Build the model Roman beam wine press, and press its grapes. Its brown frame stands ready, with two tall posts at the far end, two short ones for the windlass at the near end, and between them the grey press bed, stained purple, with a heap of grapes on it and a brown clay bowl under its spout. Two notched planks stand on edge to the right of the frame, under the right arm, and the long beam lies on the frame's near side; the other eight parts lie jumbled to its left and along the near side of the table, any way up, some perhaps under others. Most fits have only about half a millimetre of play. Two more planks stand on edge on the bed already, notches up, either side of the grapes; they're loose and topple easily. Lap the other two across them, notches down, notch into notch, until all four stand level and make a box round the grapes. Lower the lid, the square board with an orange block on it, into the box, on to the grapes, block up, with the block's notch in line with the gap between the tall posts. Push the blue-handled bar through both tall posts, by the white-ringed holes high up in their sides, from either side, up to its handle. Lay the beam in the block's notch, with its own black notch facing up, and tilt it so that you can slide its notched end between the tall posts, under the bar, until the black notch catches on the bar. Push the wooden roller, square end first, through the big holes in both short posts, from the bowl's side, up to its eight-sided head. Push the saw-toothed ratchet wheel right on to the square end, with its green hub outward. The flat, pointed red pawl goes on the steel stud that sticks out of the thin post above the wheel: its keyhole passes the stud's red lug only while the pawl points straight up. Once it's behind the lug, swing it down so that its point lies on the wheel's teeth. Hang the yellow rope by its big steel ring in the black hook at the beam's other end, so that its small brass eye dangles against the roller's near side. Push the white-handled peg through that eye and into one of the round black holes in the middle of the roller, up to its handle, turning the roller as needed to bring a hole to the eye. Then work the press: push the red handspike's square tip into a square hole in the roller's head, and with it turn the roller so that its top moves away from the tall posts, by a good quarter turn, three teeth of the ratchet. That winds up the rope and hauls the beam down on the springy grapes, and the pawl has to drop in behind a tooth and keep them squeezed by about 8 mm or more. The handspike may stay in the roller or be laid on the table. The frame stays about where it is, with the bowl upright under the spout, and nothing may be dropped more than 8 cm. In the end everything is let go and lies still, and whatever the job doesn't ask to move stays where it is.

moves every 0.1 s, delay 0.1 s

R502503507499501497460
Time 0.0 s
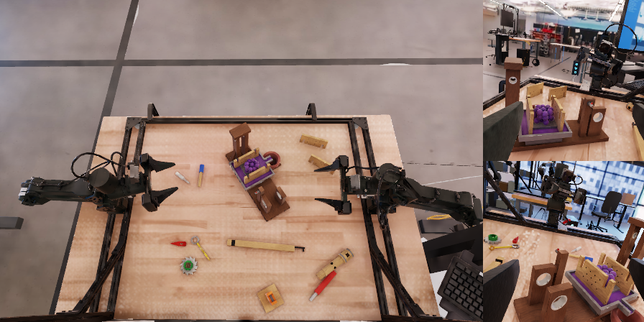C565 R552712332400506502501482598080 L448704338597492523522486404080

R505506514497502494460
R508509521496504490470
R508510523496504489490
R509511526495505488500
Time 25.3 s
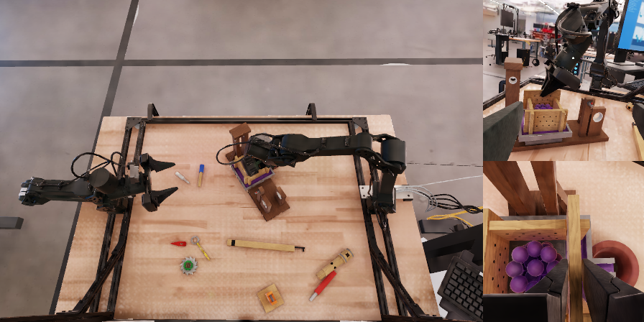C565 R514735366475587541588503547008 L448704338597492523522485404080

R500505500
R500505500
R500505500
R500506500
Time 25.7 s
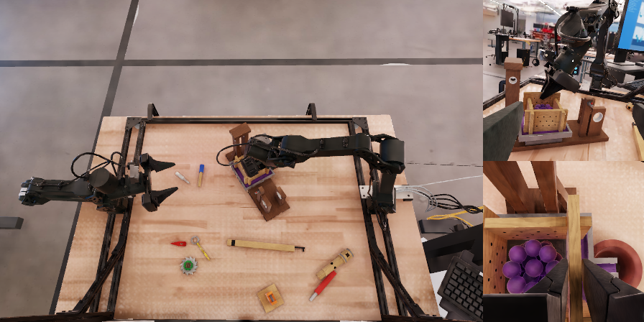C565 R514737366475587541588503547008 L448704338597492523522485404080

R500506500
R500506500
R500506500
R500503500
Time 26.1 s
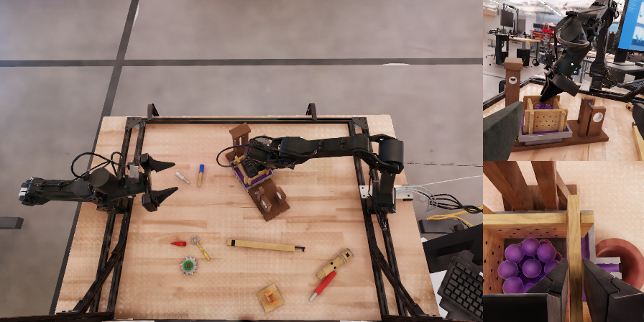C565 R514739366475587541588503547008 L448704338597492523522485404080

R501503501
R500504500
R500503500
hold
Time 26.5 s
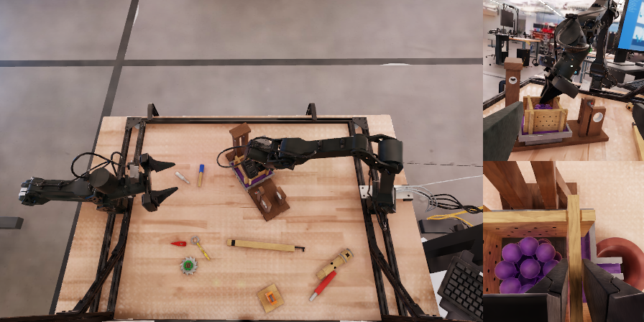C565 R514740366475587541588503547008 L448704338597492523522485404080

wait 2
R501501500500500500514
R500500500500500500507
R500500500500500500505
hold
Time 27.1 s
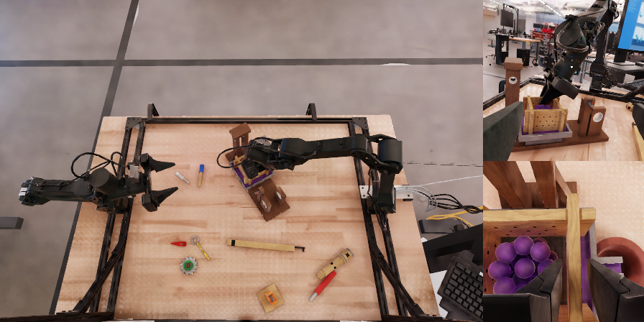C565 R514740366475587541588503547015 L448704338597492523522485404080

hold
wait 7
R502493497
R504487493
R505479488500498500540
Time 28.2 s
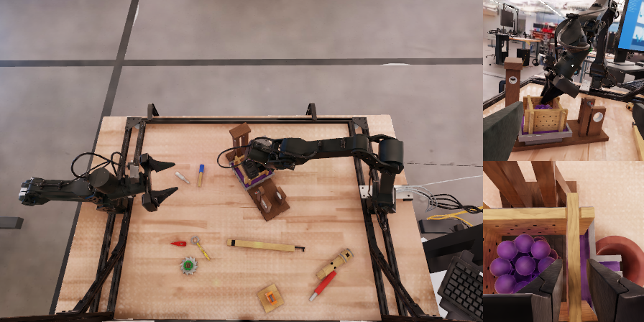C565 R515738365475588541588503547015 L448704338597492523522486404080

R505477483500496499540
R505472471500491498538
R505469460499486497518
R504471448499480496507
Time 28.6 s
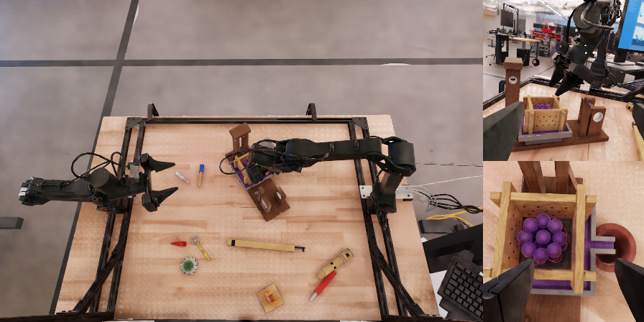C565 R517727354472588538582502557064 L448704338597492523522486404080

R504476443499477496500
R504487438499475495500
R504494436499475495500
R504501434499474495500
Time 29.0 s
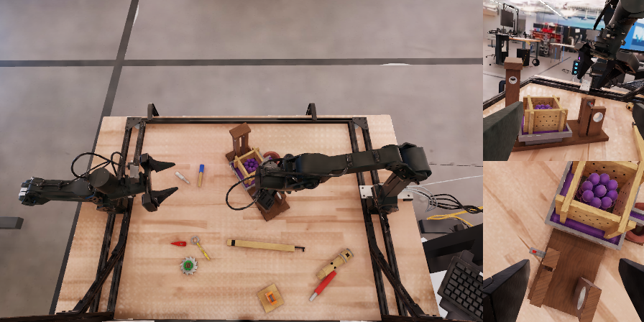C565 R518721330467591526559498581064 L448704338597492523522486404080

R503502434499474496500
R504504435498474495500
R504504435498474495500
R504504434499474495500
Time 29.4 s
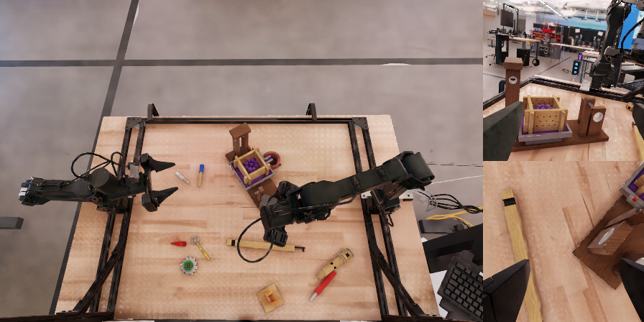C565 R520722304467594511526498597064 L448704338597492523522486404080

R504504434499474496500
R504505435499474496500
R504506436499474495500
R504516440499476495500
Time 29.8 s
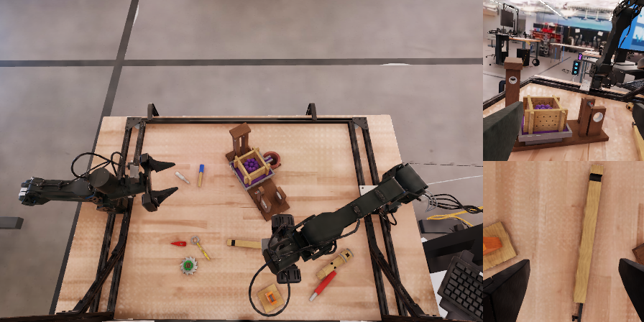C565 R521724278471596498489499599064 L448704338597492523522486404080

R504525444499478496500
R502530455499483497500
R502530464499486498500
R501524475499490499500
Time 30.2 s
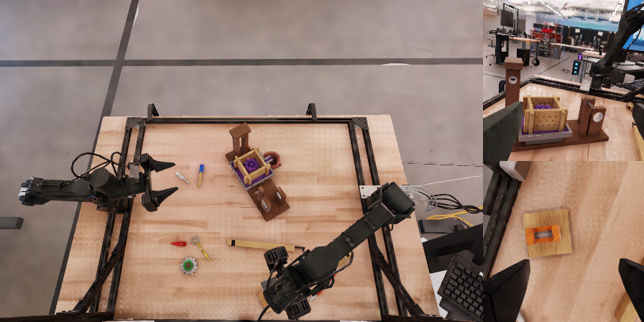C565 R523735259477597490465502594064 L448704338597492523522486404080

R501519480500492499500
R500509490500496499500
R500502497
R499498499
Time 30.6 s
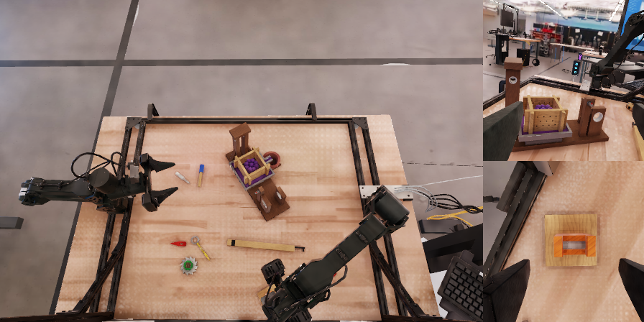C565 R523740254479597488458502591064 L448704338597492523522486404080

hold
hold
hold
R498508499500500500495
R496516499500500500495
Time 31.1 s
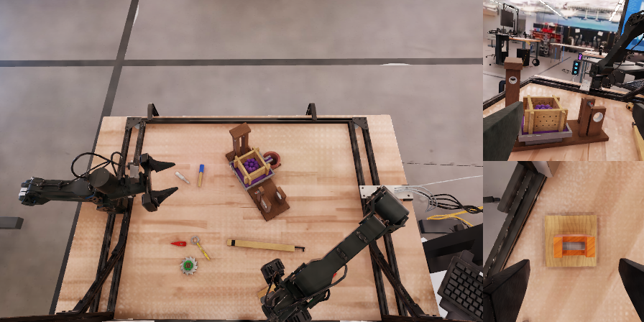C565 R523741254479597488458502591063 L448704338597492523522486404080

R495521498
R495523498
R495518498
R496513498
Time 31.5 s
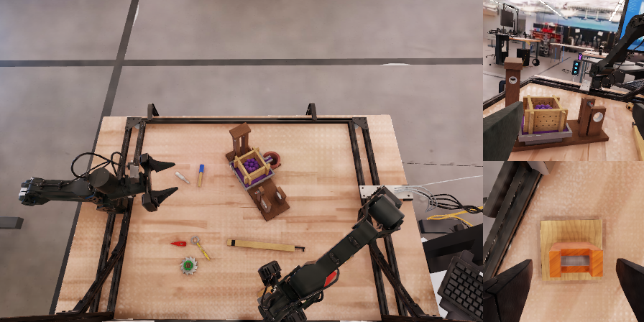C565 R521749254479597488458502591060 L448704338597492523522486404080

R498509498
R498507499
R500504499
hold
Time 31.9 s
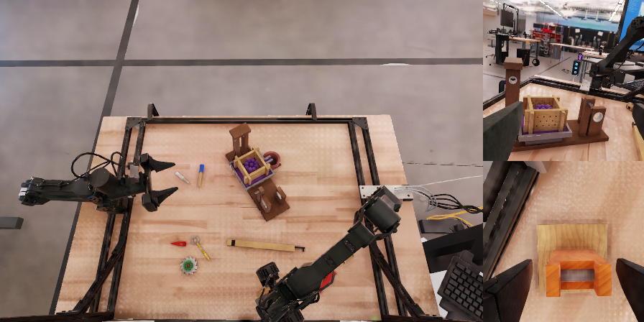C565 R520752253479597488458502591060 L448704338597492523522486404080

R500500500500499500462
R499499500500499501462
R500499499500500501475
R500500500500500500487
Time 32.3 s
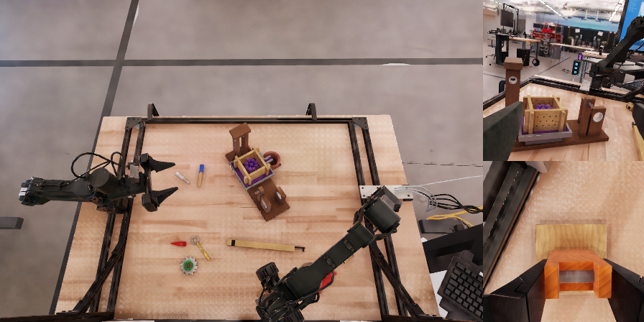C565 R520752253479597488458502591036 L448704338597492523522486404080

R500500501501500500487
R500499499500500500487
hold
hold
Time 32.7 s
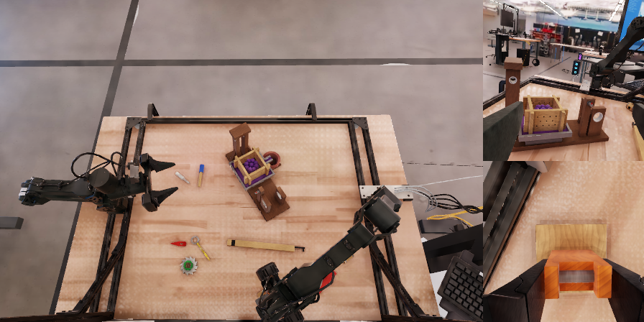C565 R520752253479597488458502591036 L448704338597492523522486404080

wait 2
R500492500
R500483501
R501481501
R501482500
R500489500
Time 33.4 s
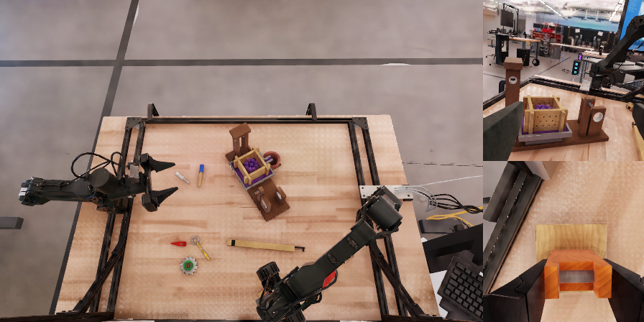C565 R520746253479597488458502591036 L448704338597492523522486404080

R499496500
hold
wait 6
R500492508500503500490
R498483516500506500490
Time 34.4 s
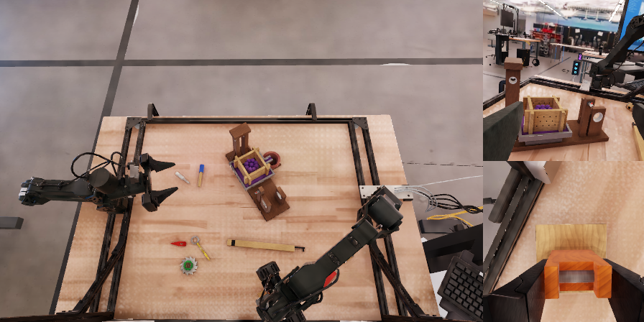C565 R520744254479597488458502591036 L448704338597492523522485404080

R497472528500511500490
R496465536500514500490
R494463546500518500490
R494465551500520500490
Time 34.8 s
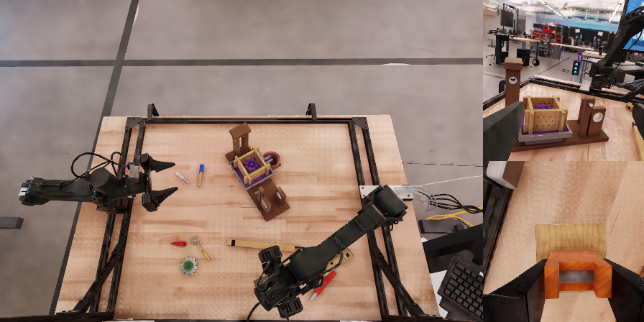C565 R518731267478597492476502597036 L448704338597492523522485404080

R493472556500522500490
R493477559500523500490
R493482561500524500490
R492484562499525500490
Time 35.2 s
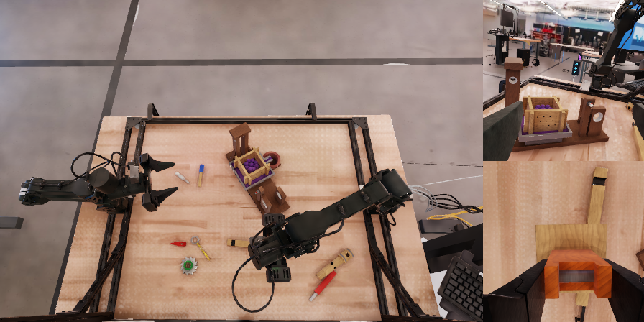C565 R516721290476597500508502600036 L448704338597492523522485404080

R493485561499525500490
R492484562500525500490
R493485562500525500490
R493485561500524500490
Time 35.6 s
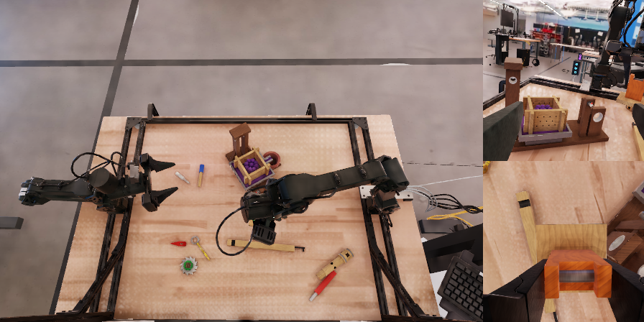C565 R513715315478597508542502591036 L448704338597492523522485404080

R493486561500524500490
R493485562500524500490
R493491560500524500490
R493498558500523500490
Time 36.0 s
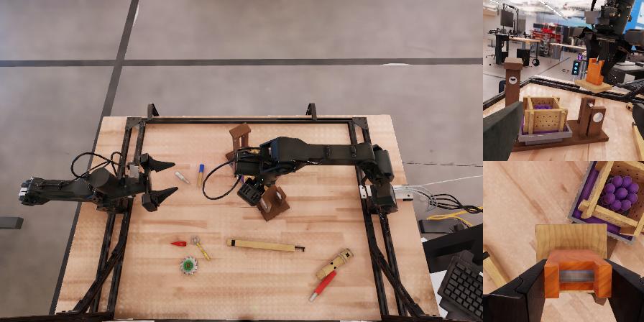C565 R510710339482597515569502572036 L448704338597492523522485404080

R494512553500521500490
R495522546500519500490
R495525534500514500490
R496524526500510500490
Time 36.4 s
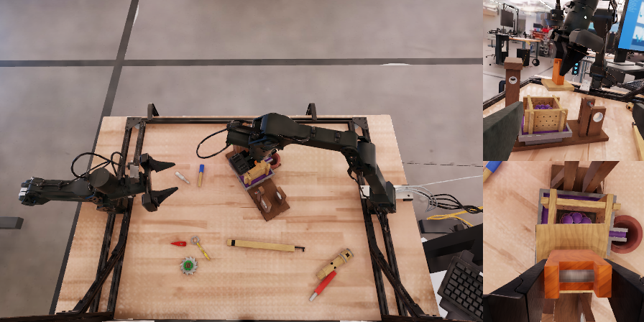C565 R507717358487597519586502551036 L448704338597492523522486404080

R498521514500505500490
R499518505
R499511499
R500503500
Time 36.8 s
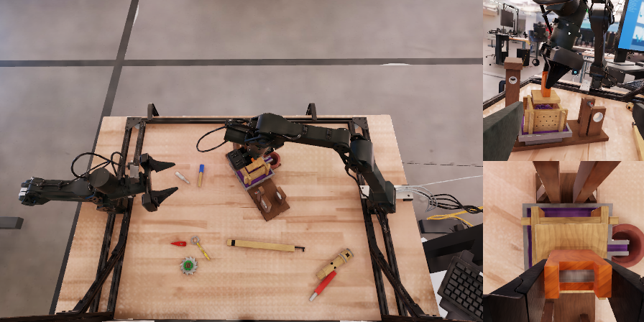C565 R507724361488597519588501548036 L448704338597492523522486404080

hold
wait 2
R501502499
R501504499500501501490
R501503500
